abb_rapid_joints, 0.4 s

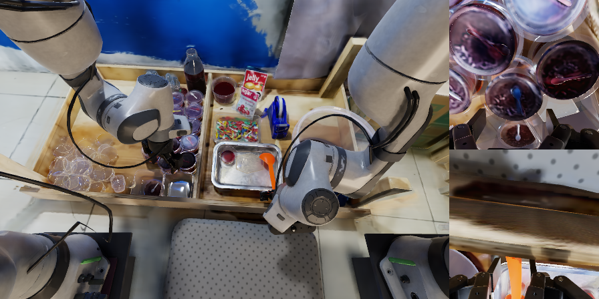R joints 28 40 21 -143 -121 149 -21, 218 -124 72, 33 1 -94, -7 100 -1, 39. L joints -17 36 -6 -144 17 163 -13, 311 262 81, -23 12 -97, -46 -89 0, 77. Camera 7 51 830, 45 0 -90, 0 -100 0
T_ROB_R: MoveAbsJ [28.4,40.1,21.4,-143.0,-120.6,148.9,-20.6], vmax, fine, tool0;
T_ROB_R: g_MoveTo 39.1;
T_ROB_L: MoveAbsJ [-17.1,35.8,-6.2,-143.7,16.8,163.1,-12.6], vmax, fine, tool0;
T_ROB_L: g_MoveTo 76.6;

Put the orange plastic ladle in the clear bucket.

T_ROB_R: MoveAbsJ [27.6,41.6,22.2,-142.6,-121.8,147.2,-18.3], vmax, fine, tool0;
T_ROB_R: g_MoveTo 0.3;
T_ROB_L: MoveAbsJ [-17.5,36.5,-5.6,-143.2,17.1,163.4,-13.2], vmax, fine, tool0;
T_ROB_L: g_MoveTo 77.3;
